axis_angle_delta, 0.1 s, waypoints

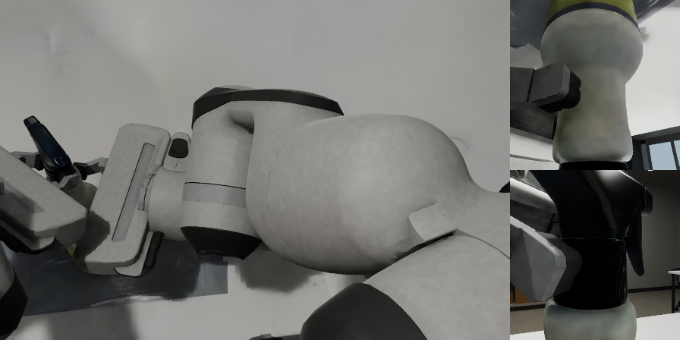R 658 132 157, 33 94 -1, 94 -33 0, 42. L 656 143 205, 59 -63 -51, 73 68 0, 33. Camera 162 -42 856, 57 -6 -82, -16 -99 -4

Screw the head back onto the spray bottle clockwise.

right position: 0.2 -0.1 -0.3; rotation: 0.94 -0.04 0.34 0.9; gripper: 3.2
left position: 0.3 -0.1 -0.1; rotation: -0.74 -0.34 -0.58 0.6; gripper: 2.2
